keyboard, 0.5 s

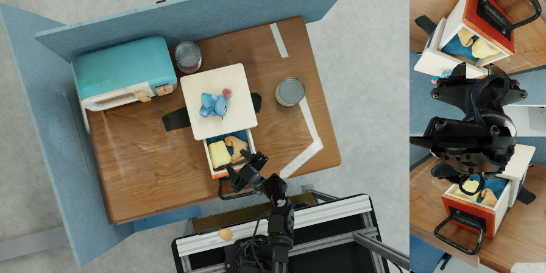R 77 937 -11, -49 74 46, -59 10 -80, 33. Camera 1071, 0 100 5, 100 0 0

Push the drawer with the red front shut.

> d4 f33 s48 k17 e23 l4
